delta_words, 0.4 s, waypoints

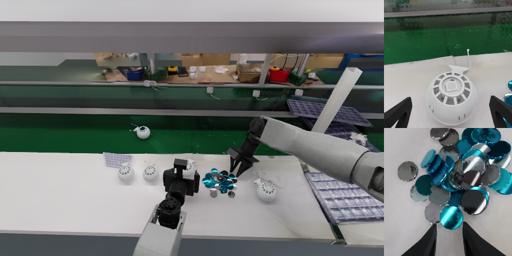R 175 654 457, -41 82 -40, -60 9 80, 28. L -31 618 436, 17 34 93, 98 0 -18, 84. Base. Camera 672, 0 67 74, 100 0 0

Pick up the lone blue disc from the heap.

R left 1 down 3 away 1 tipaway 0 open 1 L right 2 down 7 away 7 tipaway 0 open 1 B500500500
